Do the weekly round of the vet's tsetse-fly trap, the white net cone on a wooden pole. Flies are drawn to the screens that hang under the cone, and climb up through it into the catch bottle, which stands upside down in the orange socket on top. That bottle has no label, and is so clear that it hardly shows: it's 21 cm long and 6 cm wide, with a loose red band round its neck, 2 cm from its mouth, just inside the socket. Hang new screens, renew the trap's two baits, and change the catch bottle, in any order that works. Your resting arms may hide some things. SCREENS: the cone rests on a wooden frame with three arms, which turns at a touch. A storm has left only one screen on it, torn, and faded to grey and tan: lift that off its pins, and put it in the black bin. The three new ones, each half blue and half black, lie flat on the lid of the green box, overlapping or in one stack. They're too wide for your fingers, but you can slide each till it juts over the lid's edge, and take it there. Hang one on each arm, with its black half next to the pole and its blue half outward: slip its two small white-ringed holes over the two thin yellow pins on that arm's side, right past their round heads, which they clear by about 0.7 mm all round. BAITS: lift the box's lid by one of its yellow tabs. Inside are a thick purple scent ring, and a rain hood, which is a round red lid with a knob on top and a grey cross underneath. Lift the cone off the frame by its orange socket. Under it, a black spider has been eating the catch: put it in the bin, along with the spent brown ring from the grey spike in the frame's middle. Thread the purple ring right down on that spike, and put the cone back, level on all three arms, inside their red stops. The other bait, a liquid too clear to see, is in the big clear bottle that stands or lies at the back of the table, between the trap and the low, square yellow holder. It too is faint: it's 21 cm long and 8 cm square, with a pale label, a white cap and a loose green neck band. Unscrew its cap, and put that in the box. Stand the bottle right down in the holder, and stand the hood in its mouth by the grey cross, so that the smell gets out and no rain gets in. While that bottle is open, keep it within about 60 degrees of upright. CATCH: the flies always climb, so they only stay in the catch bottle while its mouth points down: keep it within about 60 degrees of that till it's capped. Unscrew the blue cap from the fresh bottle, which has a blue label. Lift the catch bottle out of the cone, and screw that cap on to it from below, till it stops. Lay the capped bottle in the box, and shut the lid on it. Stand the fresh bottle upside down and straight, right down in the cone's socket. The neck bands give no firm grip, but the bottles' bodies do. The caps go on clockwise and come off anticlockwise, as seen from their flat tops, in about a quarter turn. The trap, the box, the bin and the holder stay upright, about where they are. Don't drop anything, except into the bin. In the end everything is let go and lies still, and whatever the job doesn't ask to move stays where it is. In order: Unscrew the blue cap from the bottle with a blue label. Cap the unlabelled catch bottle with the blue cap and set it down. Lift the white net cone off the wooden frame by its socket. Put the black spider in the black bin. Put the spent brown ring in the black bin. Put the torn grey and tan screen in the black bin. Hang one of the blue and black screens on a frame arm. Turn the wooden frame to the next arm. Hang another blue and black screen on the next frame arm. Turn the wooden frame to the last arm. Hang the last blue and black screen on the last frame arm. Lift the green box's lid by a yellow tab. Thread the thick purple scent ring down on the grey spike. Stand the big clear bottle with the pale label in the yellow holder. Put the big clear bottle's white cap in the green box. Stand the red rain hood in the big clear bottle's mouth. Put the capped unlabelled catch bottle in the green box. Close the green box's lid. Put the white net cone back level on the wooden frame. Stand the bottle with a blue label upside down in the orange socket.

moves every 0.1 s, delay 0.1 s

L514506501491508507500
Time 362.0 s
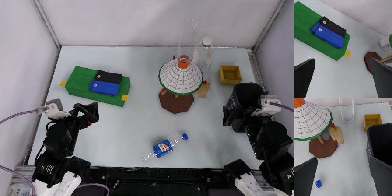C559 R575666343494514599599512504092 L442677351499511599587451506091

L527513502482516514500
L543514504474525520500
L553509504472530523500
L558507500474533524500
